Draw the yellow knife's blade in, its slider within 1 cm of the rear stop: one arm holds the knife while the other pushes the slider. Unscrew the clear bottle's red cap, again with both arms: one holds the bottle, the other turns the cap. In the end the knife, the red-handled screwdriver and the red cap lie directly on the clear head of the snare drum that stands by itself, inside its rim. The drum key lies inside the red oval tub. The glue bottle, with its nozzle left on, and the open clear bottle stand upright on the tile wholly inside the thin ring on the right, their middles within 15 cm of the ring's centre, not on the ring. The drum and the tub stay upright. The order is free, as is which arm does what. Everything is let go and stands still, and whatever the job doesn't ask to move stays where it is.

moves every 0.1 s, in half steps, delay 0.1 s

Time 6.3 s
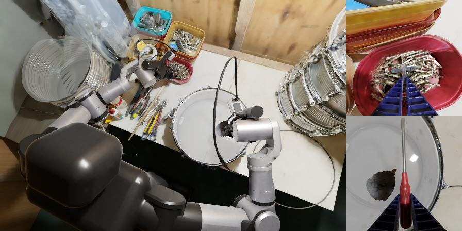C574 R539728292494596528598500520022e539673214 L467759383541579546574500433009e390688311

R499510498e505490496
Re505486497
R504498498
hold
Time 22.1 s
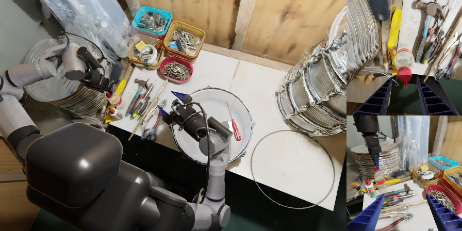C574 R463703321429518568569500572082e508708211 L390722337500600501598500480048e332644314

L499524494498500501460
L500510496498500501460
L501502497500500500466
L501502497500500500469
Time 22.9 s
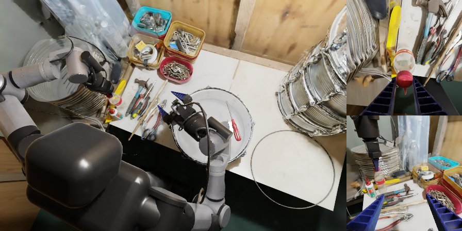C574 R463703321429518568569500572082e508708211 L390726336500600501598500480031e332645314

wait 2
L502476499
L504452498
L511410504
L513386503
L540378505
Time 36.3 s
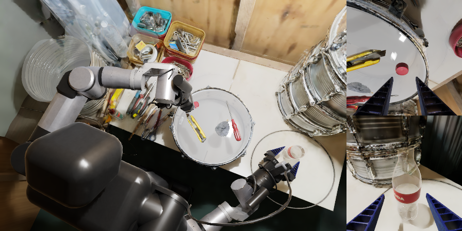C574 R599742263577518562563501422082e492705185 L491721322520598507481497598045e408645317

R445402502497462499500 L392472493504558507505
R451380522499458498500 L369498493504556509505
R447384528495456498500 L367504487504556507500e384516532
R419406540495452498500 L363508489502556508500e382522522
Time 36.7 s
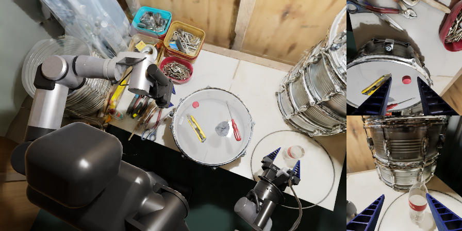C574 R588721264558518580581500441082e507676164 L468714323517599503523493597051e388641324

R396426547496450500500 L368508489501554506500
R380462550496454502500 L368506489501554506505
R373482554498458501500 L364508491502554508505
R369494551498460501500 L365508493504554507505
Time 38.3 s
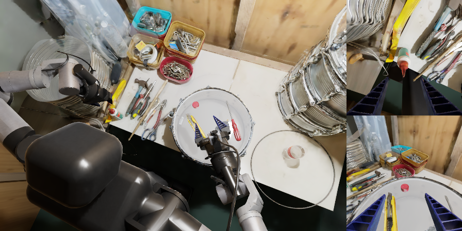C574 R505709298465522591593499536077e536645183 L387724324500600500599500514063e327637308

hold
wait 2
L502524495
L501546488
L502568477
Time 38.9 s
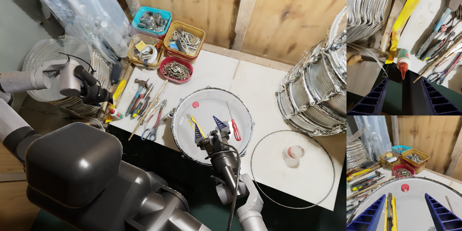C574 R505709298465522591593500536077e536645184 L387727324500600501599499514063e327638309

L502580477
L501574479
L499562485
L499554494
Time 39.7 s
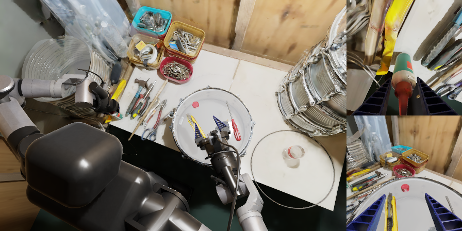C574 R505709298465522591593500536077e536645184 L388749320500600500599500514046e330650312

L500502500500500500460
L500502500500500500460
L500502500500500500460
hold
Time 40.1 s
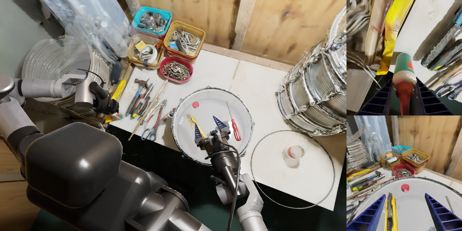C574 R505709298465522591593500536077e536645184 L388749320500600500599500514042e330649312

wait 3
R487500504500494500500 L502476499500494500490
R474502511500488500500 L502450499500490500490
R458504519500482500500 L512410505502484499490
R446506522500476500500 L516386505502476499490
R433508526499470498500 L545380514504472498490
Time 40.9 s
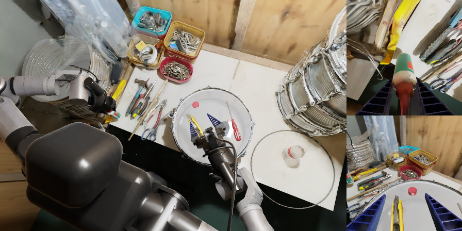C574 R499709300457522588590500544077e538646188 L387740319499600499597501522042e328645311

R424508531499466498500 L569384517504470498490
R425506537502466499500 L603410523504472498490
R430504539502466499500 L621436528504472498490
R442502535502478499500 L631454527501474497490e618526558
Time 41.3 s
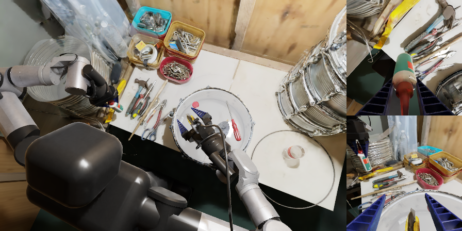C574 R482711306436522573575501566077e542652202 L403717322499600500589501546042e339640317

R452502535502488499500 L632460529501474497490e623518546
R458504532 L634462528501472497490
R461502535 L631462527500472500490
R460500533 L621470514500474500490
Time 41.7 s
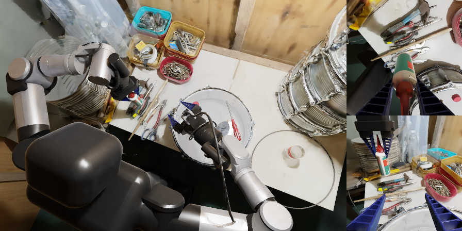C574 R472711313430522568569500572077e543657212 L430710327500600500578500562042e363643325

R459498534 L613476503502476499490
R466498530 L593484490503486501490
R471500528 L576488483e577476484
R486502516 L567494474e567476483
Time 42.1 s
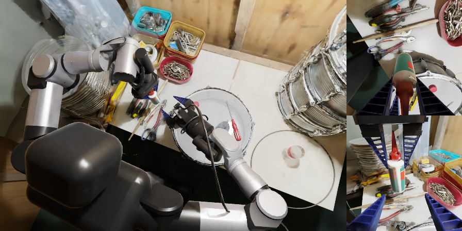C574 R464711319430522568569500572077e543661218 L451706326500600500569500572042e385641325

R494502505 L566496467
R501502502 L558500465
L553498467
R501502502500500500460 L530498483
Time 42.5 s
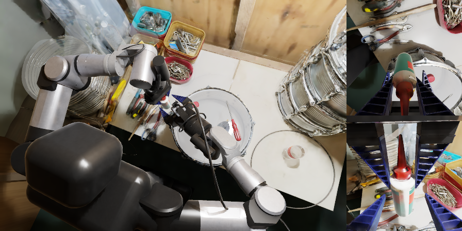C574 R463711321430522568569500572077e542662220 L463706319500600500569500572042e397639322

R501502502500500500460 L511498495
R501500502500500500460
R498500501500500500460
R501500502500500500460
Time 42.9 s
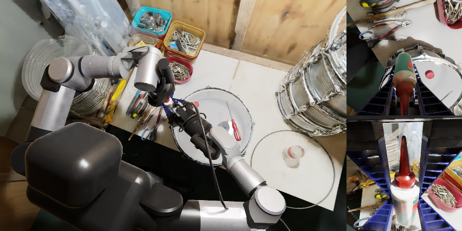C574 R463711320429522567569500572041e542662220 L466706318500600501569500572042e400639320

R501500502500500500460
R501500502500500500460
hold
hold
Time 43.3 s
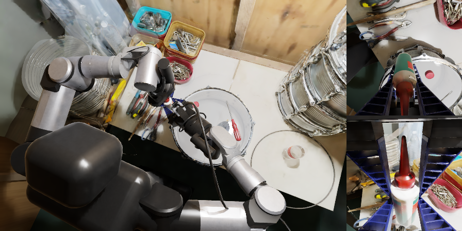C574 R463711321429522567569500573041e542662221 L466706318500600501569500572042e400639320

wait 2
L500500500500500500529
L500500500500500500529
L500500500500500500525
L500500500498500501506
hold
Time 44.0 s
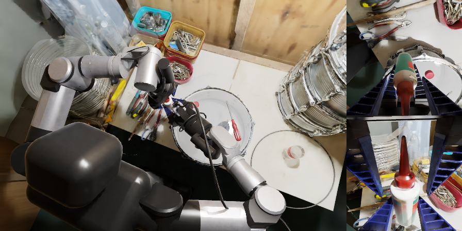C574 R463711321429522567569500572041e542662221 L466705318500600501569500572069e400639320

hold
hold
L484490512
L469480527
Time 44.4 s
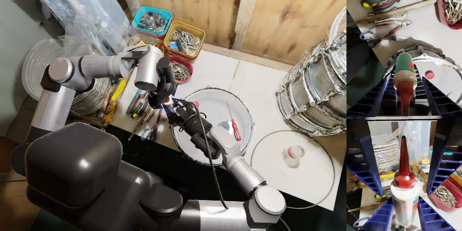C574 R463711321429522567569500572041e542662220 L465705318499600500569501572070e399638321

R518494487500508500490 L455472535
R540488472500514500490 L449470532
R572484451500522500490 L445468529e443468510
R593480439500528500490 L445466525e443464506
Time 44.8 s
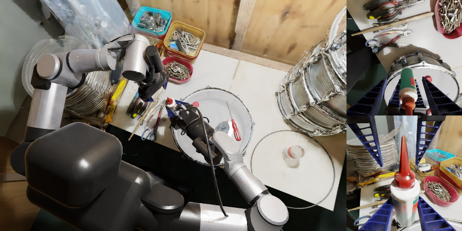C574 R467710318433522571572500569041e543661215 L458700324499600500569500572070e392636323

R608486434498534501490 L449466523
R613490431498534501490 L452472517
R620498432500536500490 L475484508
R625500432499536498490 L493494504
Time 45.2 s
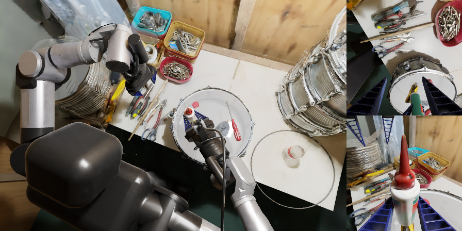C574 R491707304453522585587500549041e537654188 L447693329499600500569501573070e382630324

R623502433497536499490 Le495480494
R622500436500534500490 Le495476494
R624500435500534500490 L498500505
R624502435499536498490
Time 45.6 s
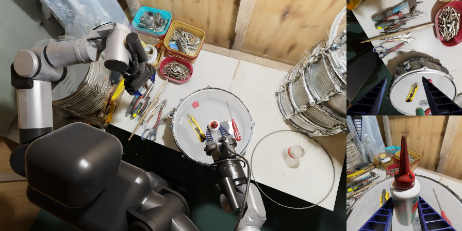C574 R516707291475522594597500525041e527648171 L446693329499600500569501572070e381627323

R620500436499536498490
R620500436500534500490
R622500436500534500490 Le496486495
R624500435500536500490e464508473 Le496482495
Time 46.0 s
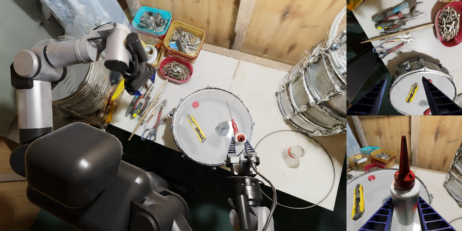C574 R541707278500522597600500500041e518646162 L447693329499600500569501572070e381627323

R622502436500536500490e469516477 L497498504
R620506436499534498490
R618528440499538498490
R612548443501542497490
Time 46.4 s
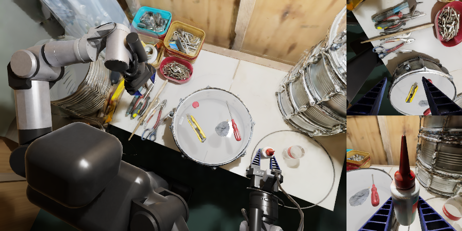C574 R565709265525523594597500475041e512650158 L446693329499600500569500572070e381625322

R586582453500542500490
R567604465501540502490
R547616477503536501490
R537620484503534501490
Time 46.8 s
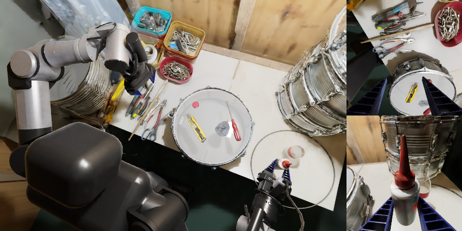C574 R583726255551522583585499448041e505670159 L446693329499600500569500572070e381625322

R524602490501526502490
R517580494501520502490
R512560496500510500490
R506552499 Le496490497
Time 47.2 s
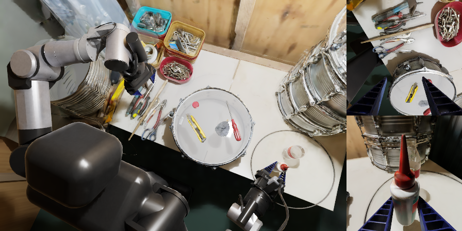C574 R587745253565522573575500434041e497690167 L446693329499600500569500572070e381625322

R503544501 Le496490497
R500546500
R500528500
R500510500
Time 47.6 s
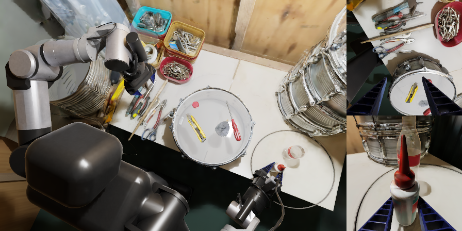C574 R588754252565522572574500433041e498694171 L446693329499600500569500572070e381624322

R498504501
R497504499
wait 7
R500502500500500500528
R500502500500500500528
R500502500500500500524
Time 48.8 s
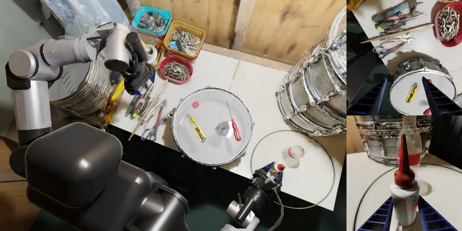C574 R588755253565522573575500433044e498694172 L446693329499600500569500572070e381624322

R503496501500500500505
R504494503
R504492503
R504492503
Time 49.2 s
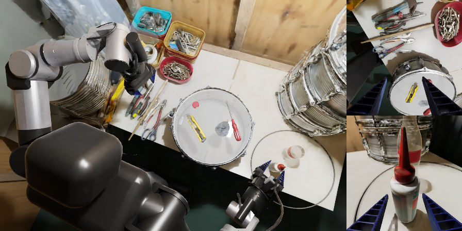C574 R588756252565523572574500433067e497694171 L446693329499600500569500572070e381624322

R493486490
R482480478
R472472460
R465466455
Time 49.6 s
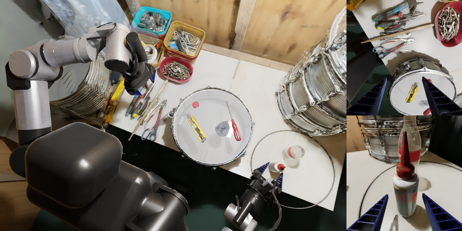C574 R584754249565524573575500433067e495692168 L446693329499600500569500572070e381624322

R469468460
R475470468
R488478486
R501488497
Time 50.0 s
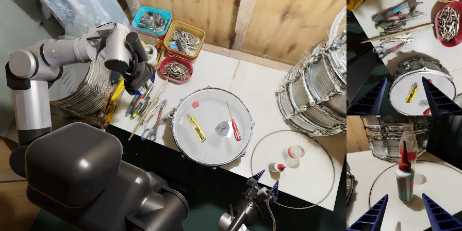C574 R578750241565524572575500433067e489687162 L446693329499600500569500572070e381624322

R506490504
R505492502
R505492502
R505492502
R505492502
R505492502
R504492503
R503494501
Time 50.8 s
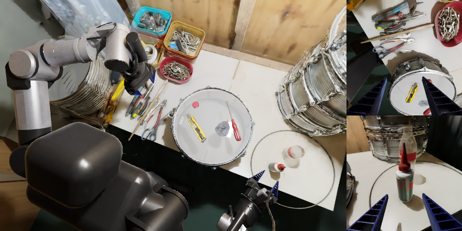C574 R578749241565523572574500433067e488687162 L446693329499600500569500572070e381624322

hold
hold
hold
hold
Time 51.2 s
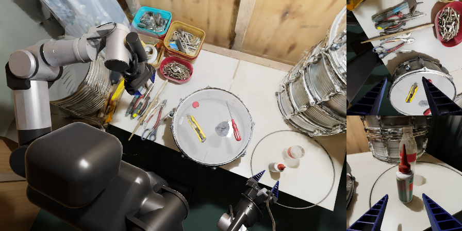C574 R578749241565523573574500433067e488687162 L446693329499600500569500572070e381624322

hold
hold
hold
hold
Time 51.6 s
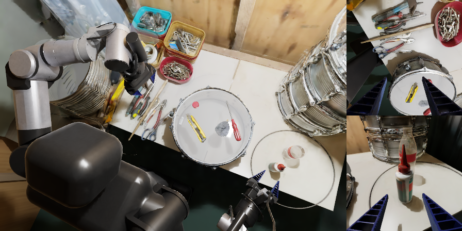C574 R578749241565523573574500433067e488687161 L446693329499600500569500572070e381624322

hold
hold
hold
hold
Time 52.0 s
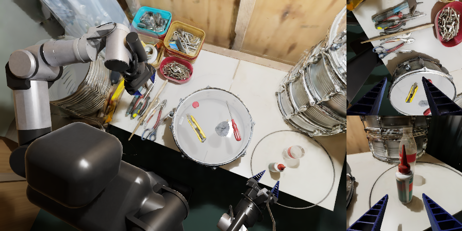C574 R578749241565523573575500433067e488687161 L446693329499600500569500572070e381624322

done
